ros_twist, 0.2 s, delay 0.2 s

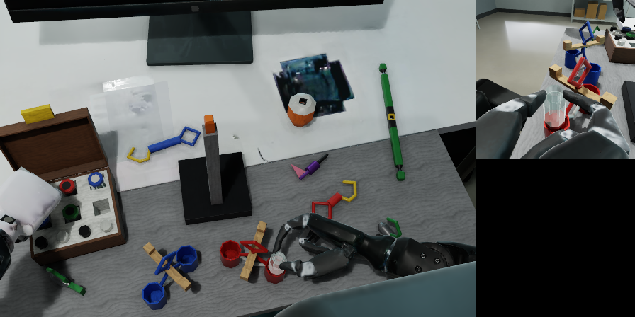R 336 -32 97, -21 94 -28, 98 22 1, 17, tips 3 91 172, 5 133 184, -7 91 119, -27 92 121, -46 95 119. L 489 333 81, 18 20 -96, 74 -67 0, 35, tips 14 100 164, 16 159 170, 22 103 108, 41 105 108, 58 110 104. Camera 107 80 868, 47 -10 -88, -20 -98 0

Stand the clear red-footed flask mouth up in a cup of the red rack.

right_twist: {linear: {x: -0.006, y: 0.004, z: -0.018}, angular: {x: 0.00, y: 0.00, z: 0.00}}
right_gripper: {position: 0.007}
right_thumb: {thumb_x: 0.000, thumb_y: 0.000, thumb_z: 0.000}
right_index: {index_x: 0.000, index_y: 0.000, index_z: 0.000}
right_middle: {middle_x: 0.000, middle_y: 0.000, middle_z: 0.000}
right_ring: {ring_x: 0.000, ring_y: 0.000, ring_z: 0.000}
right_little: {little_x: 0.000, little_y: 0.000, little_z: 0.000}
left_twist: {linear: {x: 0.000, y: 0.000, z: 0.000}, angular: {x: 0.00, y: 0.00, z: 0.00}}
left_gripper: {position: 0.042}
left_thumb: {thumb_x: 0.000, thumb_y: 0.000, thumb_z: 0.000}
left_index: {index_x: 0.000, index_y: 0.000, index_z: 0.000}
left_middle: {middle_x: 0.000, middle_y: 0.000, middle_z: 0.000}
left_ring: {ring_x: 0.000, ring_y: 0.000, ring_z: 0.000}
left_little: {little_x: 0.000, little_y: 0.000, little_z: 0.000}
